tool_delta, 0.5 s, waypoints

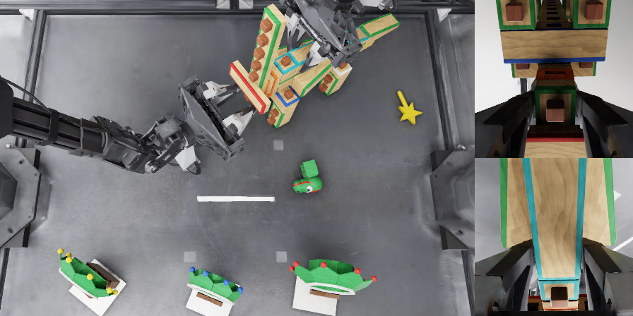R 110 665 380, -30 93 -22, 55 -1 -83, 31. L 25 690 321, 81 15 57, -58 0 82, 31. Camera 806, 0 96 29, 100 0 0

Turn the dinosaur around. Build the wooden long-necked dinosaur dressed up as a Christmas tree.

R472509505498494498469 L497512510497500499469
